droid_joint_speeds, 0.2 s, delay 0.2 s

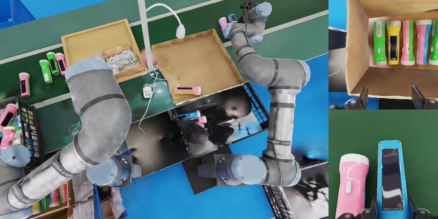R joints -94 -157 -43 -37 98 -7, 978 -477 42, 55 10 -83, 9 -99 -5, 43. L joints 28 -67 -136 -71 90 -82, -12 610 144, 3 -6 -100, -33 94 -7, 64. Camera -7 39 954, 35 1 -94, -1 -100 -1

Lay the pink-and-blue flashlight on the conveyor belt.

[0.00, 0.01, -0.01, 0.00, 0.00, 0.00, 0.96, 0.00, 0.00, 0.00, 0.00, 0.00, 0.00, 0.27]
